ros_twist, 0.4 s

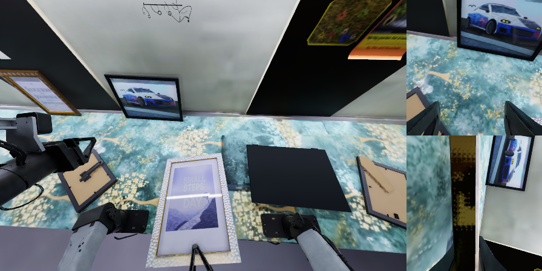R -50 20 117, 87 33 -37, 33 15 93, 15. L 203 350 247, 80 7 -60, 14 -99 6, 63. Camera 64 1 553, 48 2 -88, 2 -100 -1

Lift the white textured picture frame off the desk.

right_twist: {linear: {x: -0.001, y: -0.001, z: -0.001}, angular: {x: 0.00, y: 0.02, z: 0.00}}
right_gripper: {position: 0.000}
left_twist: {linear: {x: 0.000, y: 0.000, z: 0.000}, angular: {x: 0.00, y: 0.00, z: 0.00}}
left_gripper: {position: 0.062}
